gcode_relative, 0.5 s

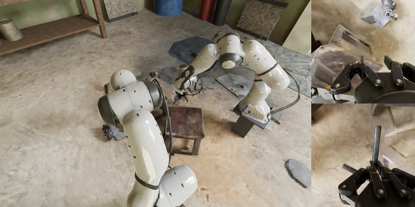R 515 -301 134, -1 -2 -100, 100 9 -2, 16. L 648 182 326, 24 -11 -96, 82 56 14, 62. Camera -89 596 1214, 48 -47 -74, -69 -72 0

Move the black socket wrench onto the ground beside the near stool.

T1 G91 G1 X1.3 Y-12.6 Z-55.2 A0.1 B-0.3 C-9.6 S5.3
T2 G91 G1 X-15.9 Y-65.4 Z30.1 A-2.0 B1.2 C6.3 S61.8
